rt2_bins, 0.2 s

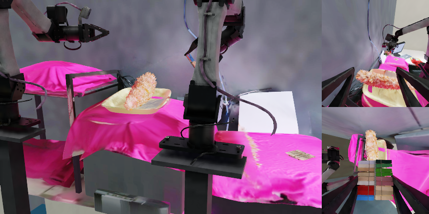R 388 -176 496, 19 81 -55, 18 -58 -80, 64. L 364 174 597, 41 -91 1, -91 -41 -1, 88. Camera -684 -475 591, 90 36 -23, 37 -93 0

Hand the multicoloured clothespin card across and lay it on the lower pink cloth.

0 128 114 123 118 126 128 91 128 129 128 128 128 128 1
